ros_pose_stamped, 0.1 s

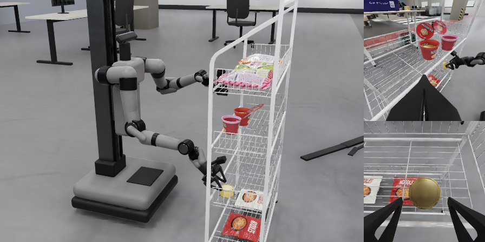R 646 -259 -480, 75 2 -66, 3 -100 1, 80. L 548 179 -164, 67 -72 -21, -73 -68 -1, 0. Base. Camera 1010 -1839 427, -32 88 -34, 94 34 0
right_pose: {position: {x: 0.6464, y: -0.2594, z: -0.4801}, orientation: {x: -0.912, y: -0.013, z: -0.410, w: 0.003}}
right_gripper: {position: 0.0803}
left_pose: {position: {x: 0.5481, y: 0.1785, z: -0.1643}, orientation: {x: 0.713, y: -0.313, z: 0.576, w: 0.248}}
left_gripper: {position: 0.0000}
base: {forward: 0.0000, left: 0.0000, turn_left: 0.000}

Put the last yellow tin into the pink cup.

right_pose: {position: {x: 0.6613, y: -0.2540, z: -0.4898}, orientation: {x: -0.912, y: -0.015, z: -0.410, w: 0.004}}
right_gripper: {position: 0.0809}
left_pose: {position: {x: 0.5481, y: 0.1785, z: -0.1643}, orientation: {x: 0.713, y: -0.314, z: 0.577, w: 0.247}}
base: {forward: 0.0000, left: 0.0000, turn_left: -0.001}
